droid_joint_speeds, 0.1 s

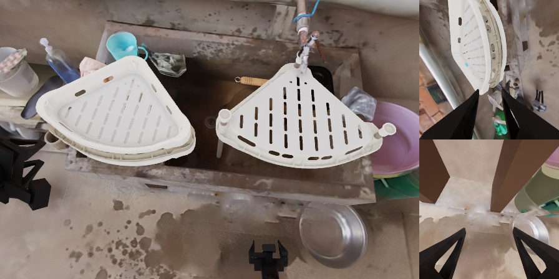R joints 5 -9 1 96 1 -41 1, 602 -284 -346, 78 -7 -62, 3 -99 16, 89. L joints 74 47 -45 -84 -23 3 82, 764 284 199, 60 -20 -77, -70 33 -63, 42. Torso joints -590. Base. Camera 623 -52 677, 36 0 -93, 3 -100 2

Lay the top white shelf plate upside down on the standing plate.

[0.00, 0.00, 0.00, 0.00, 0.00, 0.00, 0.00, 0.01, -0.02, 0.00, 0.00, 0.01, -0.01, -0.01, -0.06, 0.54, 0.000, 0.000, 0.000, 0.00]
